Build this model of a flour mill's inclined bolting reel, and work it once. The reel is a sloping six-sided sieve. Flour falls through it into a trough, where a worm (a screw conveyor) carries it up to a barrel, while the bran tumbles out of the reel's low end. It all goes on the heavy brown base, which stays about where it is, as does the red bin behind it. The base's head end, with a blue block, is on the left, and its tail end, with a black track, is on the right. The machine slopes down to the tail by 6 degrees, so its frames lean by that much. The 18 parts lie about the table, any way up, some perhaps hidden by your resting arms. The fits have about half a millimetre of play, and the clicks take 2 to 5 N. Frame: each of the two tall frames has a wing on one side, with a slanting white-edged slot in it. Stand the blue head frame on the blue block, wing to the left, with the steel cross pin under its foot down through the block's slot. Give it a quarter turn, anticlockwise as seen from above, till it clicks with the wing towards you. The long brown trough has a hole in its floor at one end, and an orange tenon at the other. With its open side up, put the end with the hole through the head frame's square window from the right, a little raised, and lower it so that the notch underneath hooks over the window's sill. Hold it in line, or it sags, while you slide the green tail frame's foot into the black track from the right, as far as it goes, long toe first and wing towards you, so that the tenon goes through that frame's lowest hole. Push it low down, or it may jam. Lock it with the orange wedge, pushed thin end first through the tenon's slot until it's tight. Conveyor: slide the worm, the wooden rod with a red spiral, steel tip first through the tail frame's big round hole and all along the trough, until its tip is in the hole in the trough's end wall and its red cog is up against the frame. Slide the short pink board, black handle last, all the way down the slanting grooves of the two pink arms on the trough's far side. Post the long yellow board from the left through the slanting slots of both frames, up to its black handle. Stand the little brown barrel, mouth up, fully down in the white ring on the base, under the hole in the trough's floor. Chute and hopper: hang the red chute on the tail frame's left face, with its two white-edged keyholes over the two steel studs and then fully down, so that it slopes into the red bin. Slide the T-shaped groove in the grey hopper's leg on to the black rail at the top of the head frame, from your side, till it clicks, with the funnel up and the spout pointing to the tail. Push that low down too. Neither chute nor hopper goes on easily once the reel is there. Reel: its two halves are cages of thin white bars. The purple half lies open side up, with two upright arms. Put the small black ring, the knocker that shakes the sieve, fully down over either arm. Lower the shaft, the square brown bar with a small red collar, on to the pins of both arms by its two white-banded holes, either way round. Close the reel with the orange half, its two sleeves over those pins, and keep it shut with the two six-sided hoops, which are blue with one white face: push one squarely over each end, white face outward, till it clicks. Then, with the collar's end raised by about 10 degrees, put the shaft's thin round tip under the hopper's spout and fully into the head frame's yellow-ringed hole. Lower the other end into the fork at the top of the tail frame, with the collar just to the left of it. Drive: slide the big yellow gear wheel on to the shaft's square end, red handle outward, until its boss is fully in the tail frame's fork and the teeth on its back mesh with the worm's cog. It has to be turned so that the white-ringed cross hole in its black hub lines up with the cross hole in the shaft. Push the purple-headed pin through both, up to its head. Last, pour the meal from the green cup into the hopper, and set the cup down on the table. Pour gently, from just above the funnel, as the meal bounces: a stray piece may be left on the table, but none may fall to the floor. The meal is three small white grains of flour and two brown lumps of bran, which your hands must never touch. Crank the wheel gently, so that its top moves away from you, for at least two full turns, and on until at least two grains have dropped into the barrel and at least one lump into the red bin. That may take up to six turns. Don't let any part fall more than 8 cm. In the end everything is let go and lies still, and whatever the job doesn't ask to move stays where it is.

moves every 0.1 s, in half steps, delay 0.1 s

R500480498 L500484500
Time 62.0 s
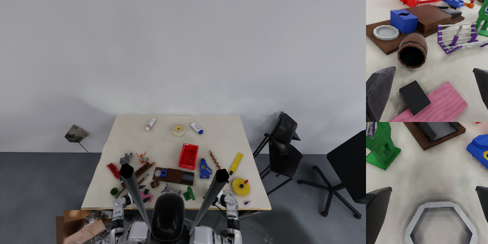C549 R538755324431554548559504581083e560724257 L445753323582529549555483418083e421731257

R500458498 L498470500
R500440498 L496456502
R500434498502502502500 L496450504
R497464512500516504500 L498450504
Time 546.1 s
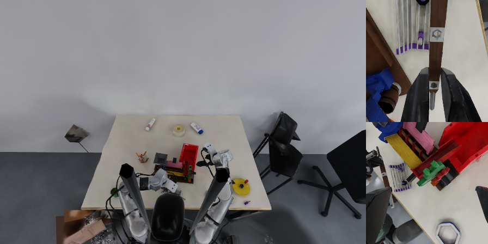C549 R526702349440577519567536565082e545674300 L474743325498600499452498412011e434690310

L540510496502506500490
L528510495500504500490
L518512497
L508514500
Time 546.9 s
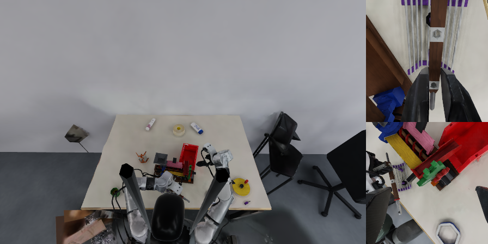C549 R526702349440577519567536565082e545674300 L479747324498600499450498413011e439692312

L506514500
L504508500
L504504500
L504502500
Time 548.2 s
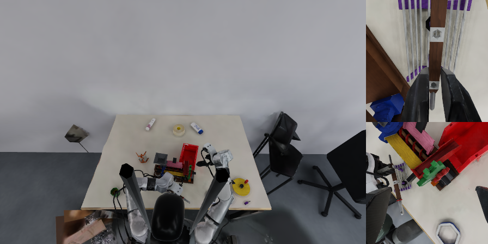C549 R526702349440577519567536565082e545674300 L479750324499600499450498414011e440694312

L502508500
L500506502
L500506500
L500506500
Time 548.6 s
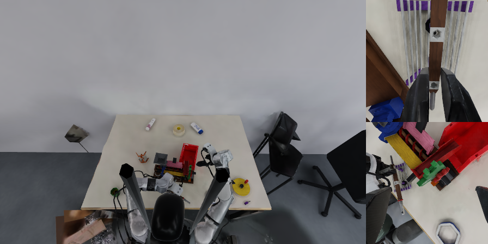C549 R526702349440577519567536565082e545674300 L479752324499600499449499414011e440695312

L500506500
L500508500
L500510500
L500512500
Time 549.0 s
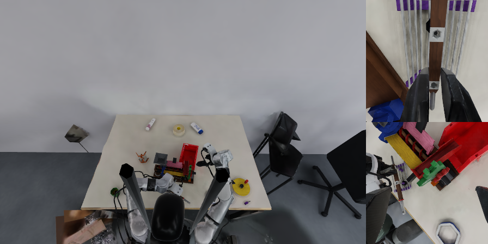C549 R526702349440577519567536565082e545674300 L479753324499600499449499414011e440696312

L500514500
L500516500
L500514500
L500512502
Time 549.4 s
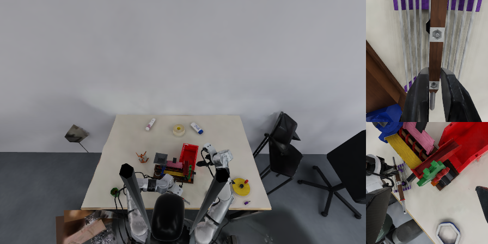C549 R526702349440577519567536565082e545674300 L479755324499600499450499414011e440697312

L500510502
L500510502
L500510500
L502506500
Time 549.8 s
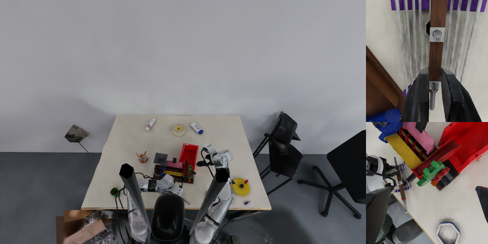C549 R526702349440577519567536565082e545674300 L479757324499600499450499414011e440698312

hold
hold
L500500500
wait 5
L500500500500500500514
L500500500500500500510
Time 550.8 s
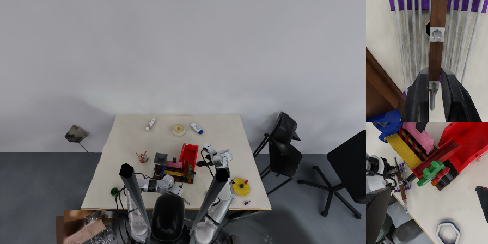C549 R526702349440577519567536565082e545674300 L479758324499600499449499414013e440698312

L500498500500500500508
hold
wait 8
L500478500
L500456500
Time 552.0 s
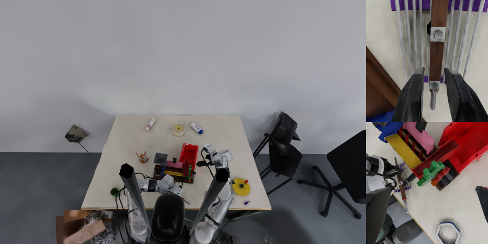C549 R526702349440577519567536565082e545674300 L479757325499600500449500414021e439697312

L488440493492492494500
L475438481485486489500
L459432472479480479540
L452426466479480473540
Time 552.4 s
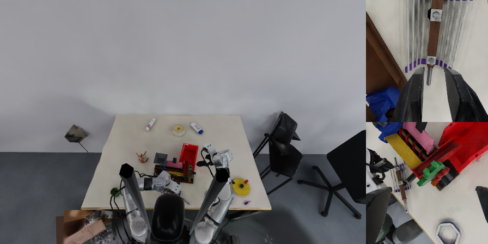C549 R526702349440577519567536565082e545674300 L474745324505600496458498409034e432692308

L446422465482478467540
L446422463486480463527
L445432475494480462515
L445440487502480464505
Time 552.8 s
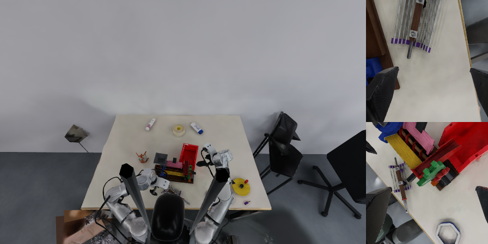C549 R526702349440577519567536565082e545674300 L462732320526596492474499403080e418687295

L449466515510478467500
L450484539517474471500
L472498535511484479500
L470506542513482483500
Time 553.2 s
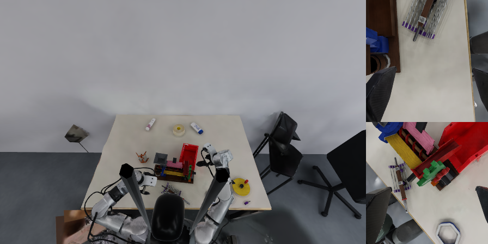C549 R526702349440577519567536565082e545674300 L453728324540591504489509401080e411686283

L466518550515478485500
L464522544511478487500
L464520548513476485500
L463518554517470483500
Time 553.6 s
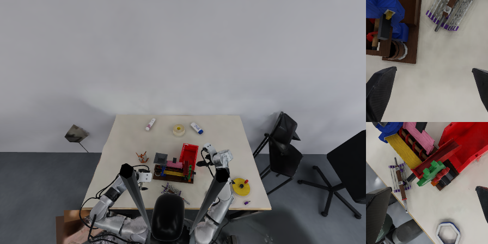C549 R526702349440577519567536565082e545674300 L448730332545587517501519402080e411686281

L461514558521464481500
L467508556523464481500
L475500553521464479500
L477498551519462477500
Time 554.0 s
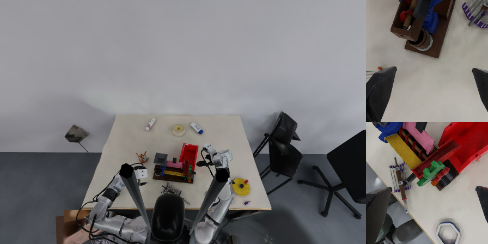C549 R526702349440577519567536565082e545674300 L442732342548579539523531408080e410687280

L480494549519462477500
L484492545517462475500
L486492543517462475500
L486492541515460473500
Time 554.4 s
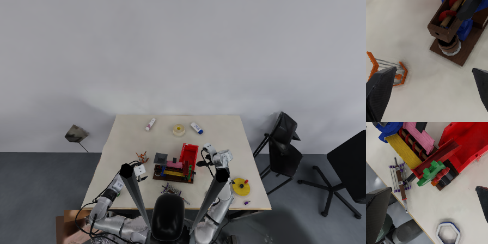C549 R526702349440577519567536565082e545674300 L440730351546567558546537420080e410688280

L482496541515462473500
L480498541515462473500
L476500543517462473500
L472502543517462473500
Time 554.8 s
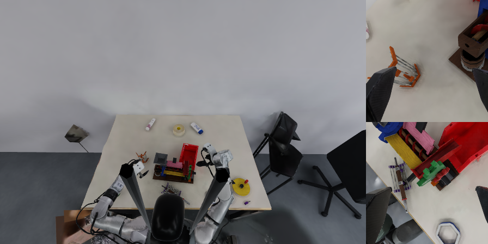C549 R526702349440577519567536565082e545674300 L437729358541554574568537436080e410690281

L468506542517462473500
L466508540517462473500
L462512538519462473500
L462516536519462473500
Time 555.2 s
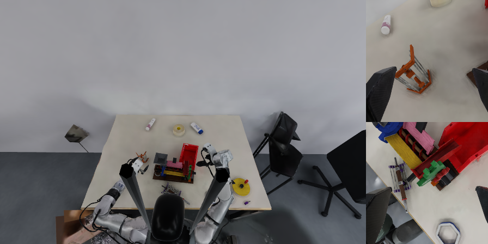C549 R526702349440577519567536565082e545674300 L434731365531540586584531455080e411695284

L460522534517460475500
L459526530517460475500
L459534524515460475500
L461536522515460475500
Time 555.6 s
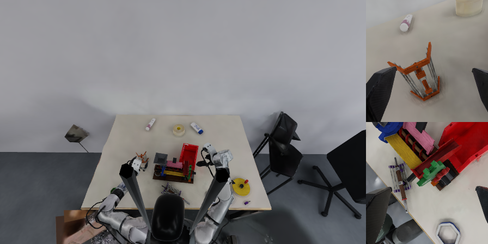C549 R526702349440577519567536565082e545674300 L429736371517528594595521477080e413703288

L467538518513460475500e518564509
L473538511511464477500e520562507
L476528507509470486500
L484516507510478491500
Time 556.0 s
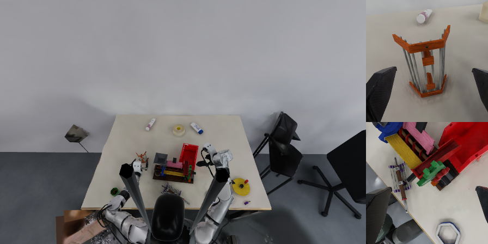C549 R526702349440577519567536565082e545674300 L426743374499522598600508499080e416713290

L490522501506484494500
L494524496504486494500
L494520496502488496500
L496518496502490496500
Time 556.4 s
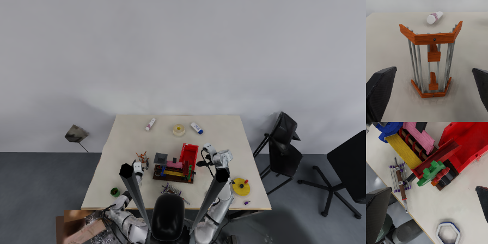C549 R526702349440577519567536565082e545674300 L426747375492519598600503508080e419717291

L498520496502490496500
L498520494502490496500
L498518494502492498500
L496512494
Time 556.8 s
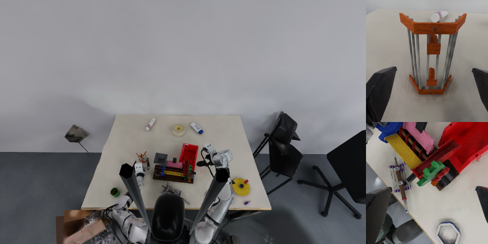C549 R526702349440577519567536565082e545674300 L426749375487518598599500513080e421719292

L498506496
L496504496
L498506496
L498506496
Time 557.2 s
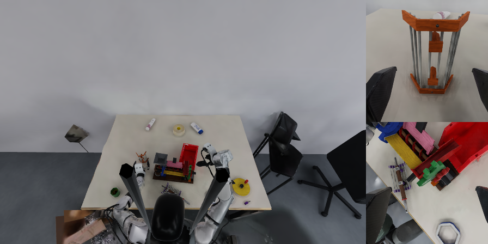C549 R526702349440577519567536565082e545674300 L425749375486517597599500514080e421720292

L500506496
L500504496
L500502496
L502502498
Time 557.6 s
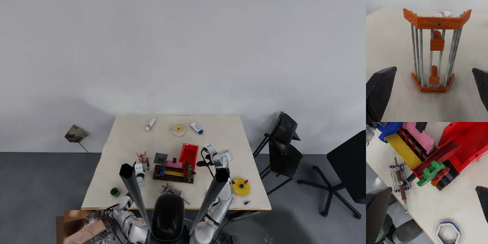C549 R526702349440577519567536565082e545674300 L425750374486518597599500514080e421720291

hold
hold
hold
L497504518
L494508536498500500500
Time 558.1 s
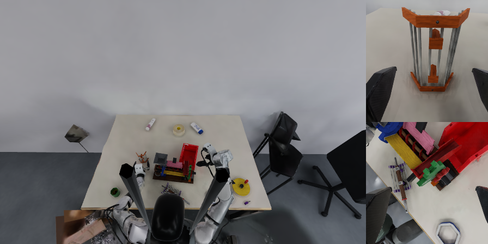C549 R526702349440577519567536565082e545674300 L426750375486517598599500514080e423721293

L490510547
L486510543
L484508535
L485506527
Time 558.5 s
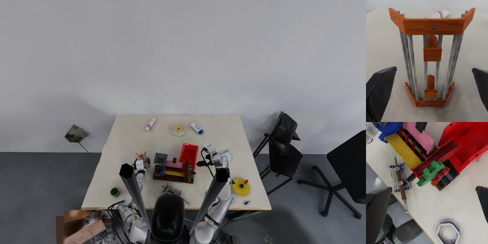C549 R526702349440577519567536565082e545674300 L425752382487518598599501513080e428722297

L489504517
L492500508
L498498504500500496460
L502498504500500496460
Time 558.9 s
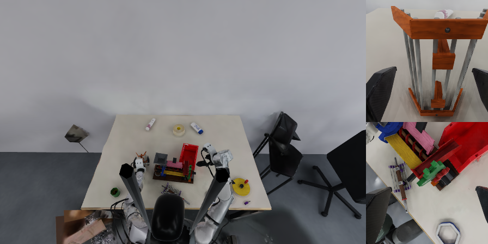C549 R526702349440577519567536565082e545674300 L424752384486518597599502514068e432723299

L502496504500500496460
L502496502500498498460
L502496502500500498460
L502496502500500500460
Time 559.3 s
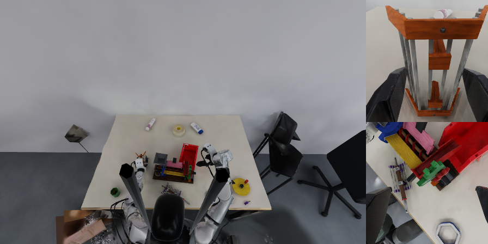C549 R526702349440577519567536565082e545674300 L424752384486518597599500514057e431723299

L500490502
L500480500
L502468500
L506462500
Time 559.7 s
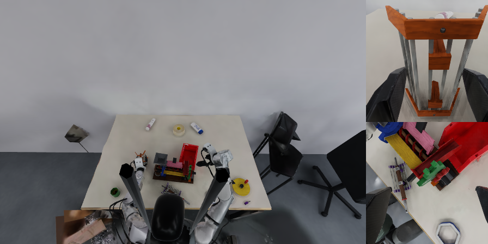C549 R526702349440577519567536565082e545674300 L423749384486518597599501514057e429721299

L506476500
L506488502
L504498502
hold
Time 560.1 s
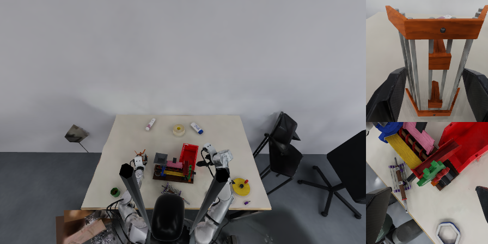C549 R526702349440577519567536565082e545674300 L424746384486519597599501514057e425717297

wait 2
L483460485490502503490
L467422472480506505490
L481402449473514511490
L523414439469524514490
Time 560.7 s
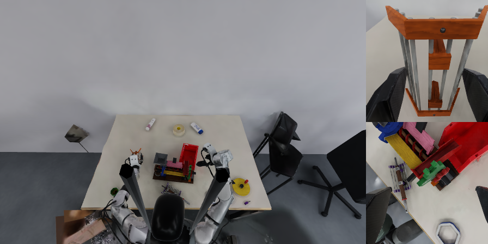C549 R526702349440577519567536565082e545674300 L417734380486526596599508513057e417708293

L542434430469528522490
L550448427471528524490
L550464427475528525490
L548470427477526527490
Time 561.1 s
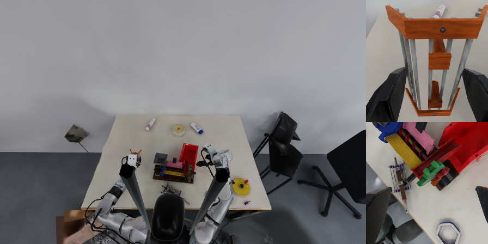C549 R526702349440577519567536565082e545674300 L423723367495541591597522495057e411693284

L534484452485518519490
L534488450485520521490
L533488444485522523490
L539484432483528529490
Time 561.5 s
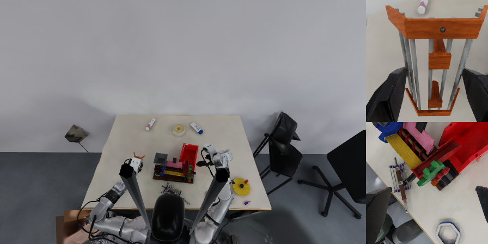C549 R526702349440577519567536565082e545674300 L428720357500550587592534480057e410686278

L544492430481530529490
L547496434481534527490
L549496437481536525490
L547500444483538523490
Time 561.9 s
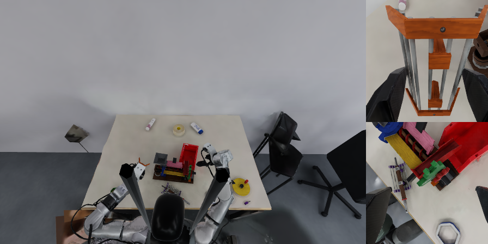C549 R526702349440577519567536565082e545674300 L437719345510560579580543458057e410681272

L543502448485538525490
L539512450483536525490
L535518450481536525490
L530528452479534525490
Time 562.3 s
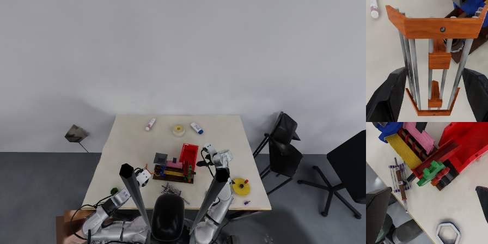C549 R526702349440577519567536565082e545674300 L445720335519570569562546436057e411680270

L526534457479532525490
L522538461479530527490
L520542465479530527490
L519544471479528527490
